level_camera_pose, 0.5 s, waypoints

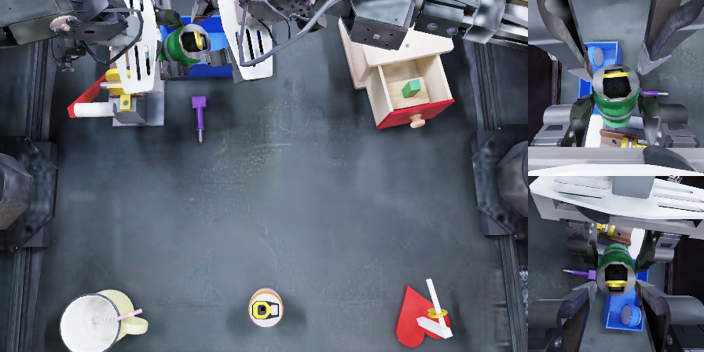R -84 513 284, -55 82 15, -19 -30 94, 43. L -122 556 291, 32 91 26, 9 24 -97, 53. Camera 744, 0 98 18, 100 0 0
R479628321445582515481470594043 L469639323532591526509524403053

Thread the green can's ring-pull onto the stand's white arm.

R478629321445582516481470594044 L469639323532591526509524403012
